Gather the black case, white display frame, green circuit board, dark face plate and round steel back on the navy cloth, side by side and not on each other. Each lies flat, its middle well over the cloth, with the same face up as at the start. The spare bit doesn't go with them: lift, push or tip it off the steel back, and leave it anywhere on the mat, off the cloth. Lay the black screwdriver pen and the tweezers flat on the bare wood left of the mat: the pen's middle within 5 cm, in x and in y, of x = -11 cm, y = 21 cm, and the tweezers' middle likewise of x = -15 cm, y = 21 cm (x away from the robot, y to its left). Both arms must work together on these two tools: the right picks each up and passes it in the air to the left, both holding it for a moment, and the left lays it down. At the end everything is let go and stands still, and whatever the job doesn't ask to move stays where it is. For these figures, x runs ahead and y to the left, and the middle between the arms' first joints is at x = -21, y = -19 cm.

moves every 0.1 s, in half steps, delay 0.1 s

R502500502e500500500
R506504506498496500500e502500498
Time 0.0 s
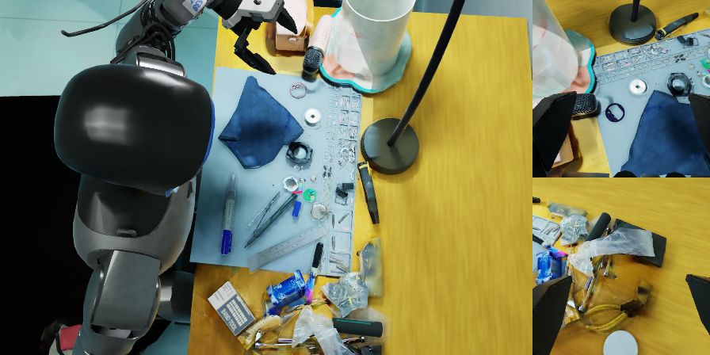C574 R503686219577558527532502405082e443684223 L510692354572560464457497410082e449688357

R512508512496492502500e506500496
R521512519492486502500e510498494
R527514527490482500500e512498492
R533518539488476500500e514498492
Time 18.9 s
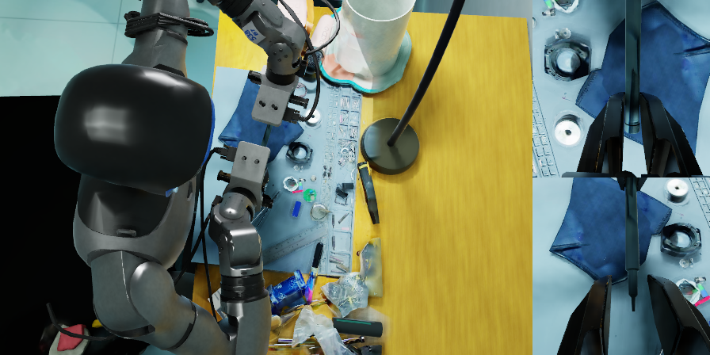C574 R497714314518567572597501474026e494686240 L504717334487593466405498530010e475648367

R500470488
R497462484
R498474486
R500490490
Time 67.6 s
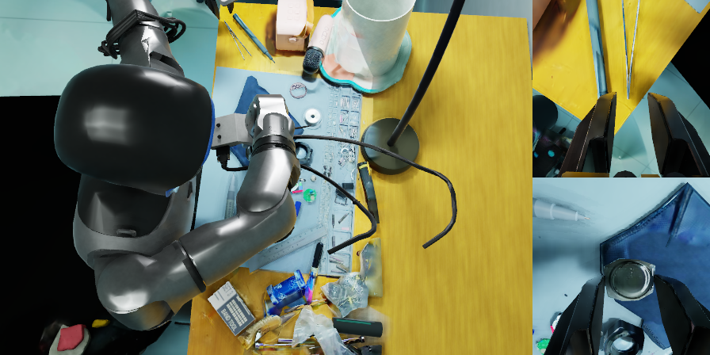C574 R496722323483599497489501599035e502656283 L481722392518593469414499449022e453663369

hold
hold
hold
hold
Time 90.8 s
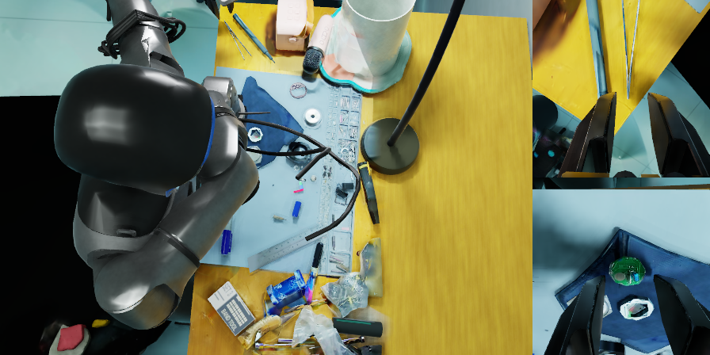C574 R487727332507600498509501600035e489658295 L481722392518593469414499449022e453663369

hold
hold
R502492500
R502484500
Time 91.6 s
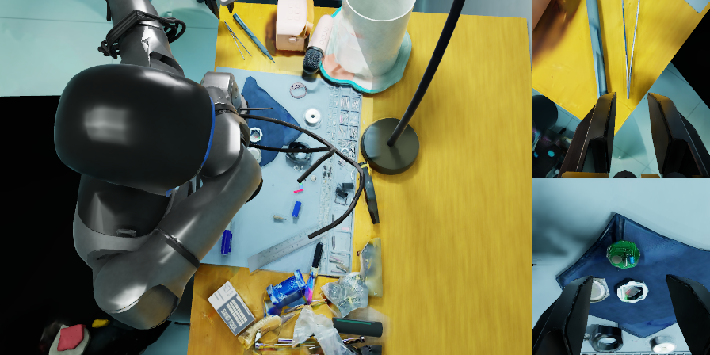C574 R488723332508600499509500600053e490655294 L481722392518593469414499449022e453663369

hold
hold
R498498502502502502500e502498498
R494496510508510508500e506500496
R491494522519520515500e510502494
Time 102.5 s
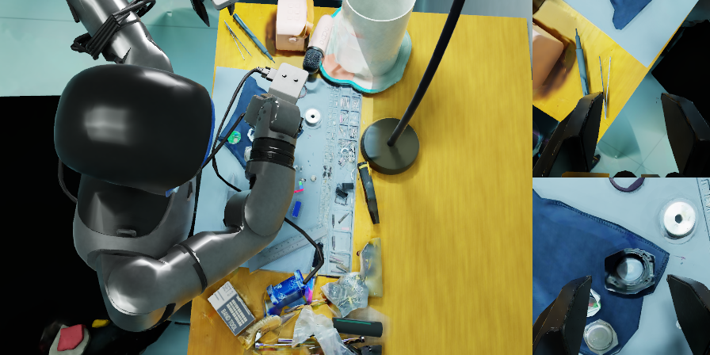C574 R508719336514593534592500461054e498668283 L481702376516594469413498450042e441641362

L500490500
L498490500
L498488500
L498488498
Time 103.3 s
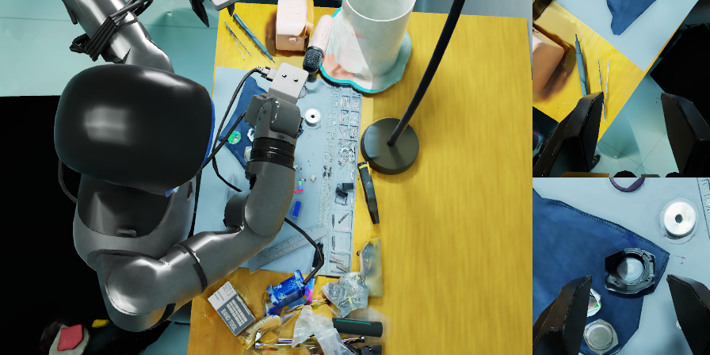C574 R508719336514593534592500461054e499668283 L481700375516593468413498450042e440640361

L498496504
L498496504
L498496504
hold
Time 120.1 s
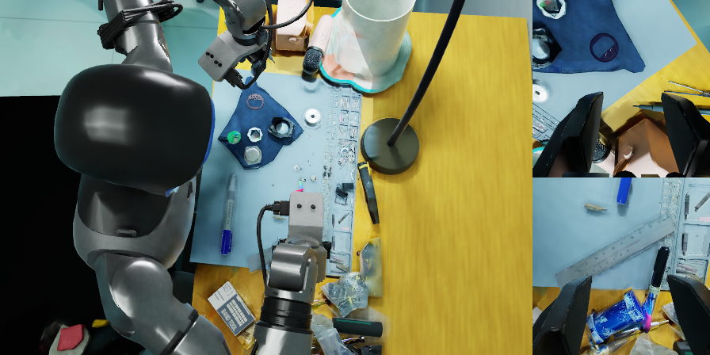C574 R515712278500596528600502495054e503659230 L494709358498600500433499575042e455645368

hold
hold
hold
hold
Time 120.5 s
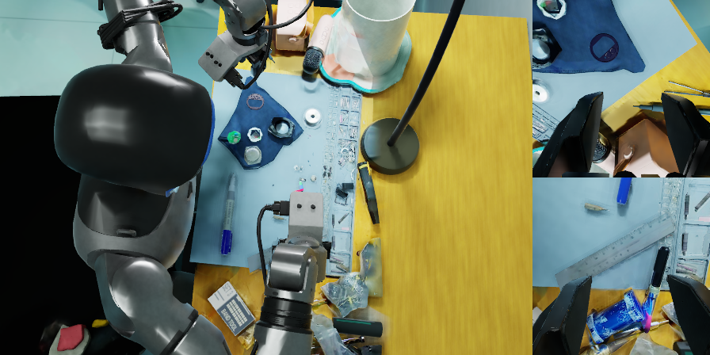C574 R515712278500596528600502495054e503659230 L494709358498600500433499575042e455645368

hold
hold
hold
hold
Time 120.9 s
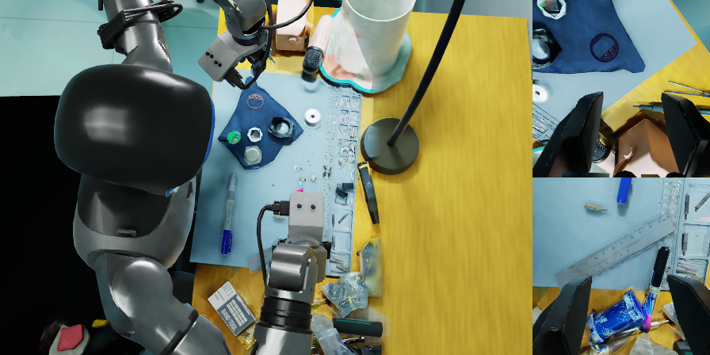C574 R515712278500596528600502495054e503659230 L494709358498600500433499575042e455645368

done
